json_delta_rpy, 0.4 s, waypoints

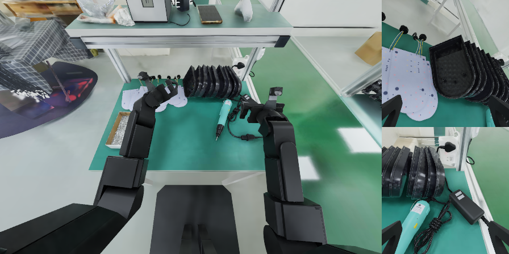R 551 -240 149, 93 -2 -37, -2 -100 0, 99. L 655 131 134, 86 -37 -35, -8 -78 62, 99. Base. Camera 217 26 537, 50 0 -87, 0 -100 0

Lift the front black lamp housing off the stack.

{"left": {"position": {"x": 44.3, "y": -55.5, "z": -4.6}, "rotation": {"roll": -16.5, "pitch": 7.6, "yaw": -3.6}}, "base": {"forward": -0.6, "left": 0.0, "turn_left": 0.0}}
